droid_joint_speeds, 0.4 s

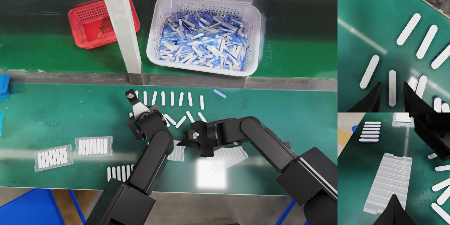R joints -53 16 68 -48 -31 57 5, 495 10 41, -1 81 -58, 100 1 0, 0. L joints 47 -1 -47 50 38 59 -59, 593 122 19, 37 19 -91, 45 -89 -1, 29. Camera 354 59 896, 28 -3 -96, -10 -99 0

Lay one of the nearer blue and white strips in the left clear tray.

[0.00, 0.00, 0.00, 0.00, 0.00, 0.00, 0.00, 1.00, -0.02, 0.02, 0.02, -0.04, 0.02, -0.03, 0.05, 0.71]
